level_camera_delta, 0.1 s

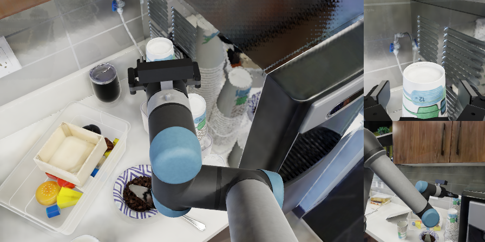R -42 528 511, -12 26 96, 99 0 13, 74. Camera 895, 0 83 56, 100 0 0

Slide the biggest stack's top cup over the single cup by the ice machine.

R498506524501500500499
